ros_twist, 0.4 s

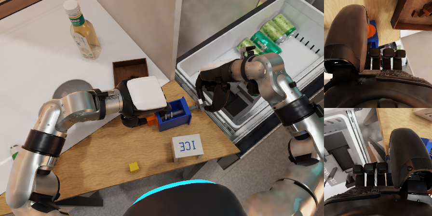R 312 -171 40, -31 65 -70, 95 15 -29, 19, tips -63 83 183, -68 120 188, -56 85 122, -74 95 117, -93 101 109. L 298 -14 65, -11 -25 -96, -8 97 -24, 38, tips -25 -67 197, -26 -125 203, -29 -83 134, -49 -88 131, -70 -93 128. Camera 72 19 630, 40 -10 -91, -25 -97 0

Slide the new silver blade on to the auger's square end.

right_twist: {linear: {x: -0.003, y: 0.026, z: 0.000}, angular: {x: 0.00, y: 0.00, z: 0.00}}
right_gripper: {position: 0.009}
right_thumb: {thumb_x: 0.000, thumb_y: 0.000, thumb_z: 0.000}
right_index: {index_x: 0.000, index_y: 0.000, index_z: 0.000}
right_middle: {middle_x: 0.000, middle_y: 0.000, middle_z: 0.000}
right_ring: {ring_x: 0.000, ring_y: 0.000, ring_z: 0.000}
right_little: {little_x: 0.000, little_y: 0.000, little_z: 0.000}
left_twist: {linear: {x: 0.000, y: 0.000, z: 0.000}, angular: {x: 0.00, y: 0.00, z: 0.00}}
left_gripper: {position: 0.021}
left_thumb: {thumb_x: 0.000, thumb_y: 0.000, thumb_z: 0.000}
left_index: {index_x: 0.000, index_y: 0.000, index_z: 0.000}
left_middle: {middle_x: 0.000, middle_y: 0.000, middle_z: 0.000}
left_ring: {ring_x: 0.000, ring_y: 0.000, ring_z: 0.000}
left_little: {little_x: 0.000, little_y: 0.000, little_z: 0.000}
